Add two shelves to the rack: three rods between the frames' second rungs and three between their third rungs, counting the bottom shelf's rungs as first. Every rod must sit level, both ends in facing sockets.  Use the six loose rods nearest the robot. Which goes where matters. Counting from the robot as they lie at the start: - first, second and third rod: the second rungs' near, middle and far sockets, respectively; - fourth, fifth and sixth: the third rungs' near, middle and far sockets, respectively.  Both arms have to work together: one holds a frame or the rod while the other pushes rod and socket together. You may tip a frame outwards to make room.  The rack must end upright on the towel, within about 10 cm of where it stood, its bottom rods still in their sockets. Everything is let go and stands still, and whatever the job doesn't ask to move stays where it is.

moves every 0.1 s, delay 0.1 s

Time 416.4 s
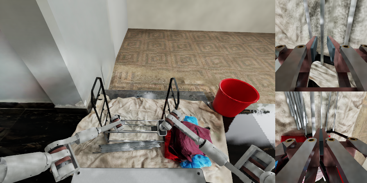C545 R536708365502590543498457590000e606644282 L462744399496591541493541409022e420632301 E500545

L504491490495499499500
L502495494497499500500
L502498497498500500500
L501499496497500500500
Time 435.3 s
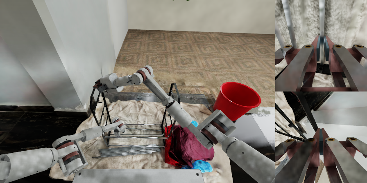C545 R442617384428554545454416528000e567614310 L462753381495598519499519402009e429623304 E500545

R501505499
R501505499 L499499500
R501505499 L499497499
R501505499 L498497498
R501505499 L498497499
R502505499 L498497499
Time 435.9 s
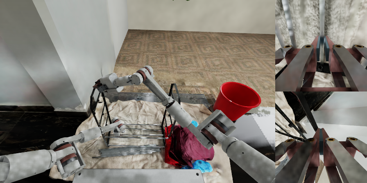C545 R442617384428554545454416528000e567614310 L461752381496598518499518402009e426624303 E500545

R502505499 L498497499
R501505499 L499498500
R501505499
R501505500
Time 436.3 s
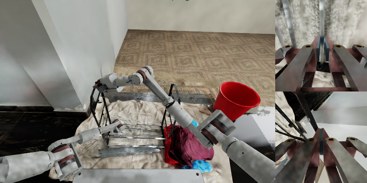C545 R442617384428554545455416529000e567614310 L461752380496598518499518402009e425626302 E500545

R501505500
R501505499
R501505499
R502505499
R502505499
R501505499
R501505499
R501505499
R501505499
R501505499
R501505499 L500499500
R502505500
R502505500 L500499501
R501505499 L500498501
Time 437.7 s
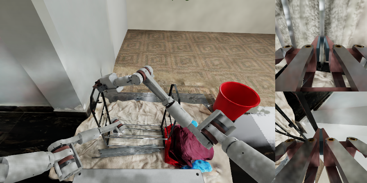C545 R442617384428554545455416529000e567614310 L461752380495598518498518402009e424626302 E500545

R501505499 L501498501
R501505499 L501498502
R501505499 L500498502
R502505499 L500498502
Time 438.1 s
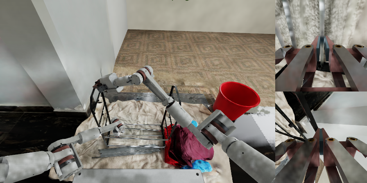C545 R442617384428554545455416529000e567614310 L461751380495598518499518402009e424626302 E500545

R502505500 L501497502
R501505500 L501497502
R501505499 L500498502
R501505499
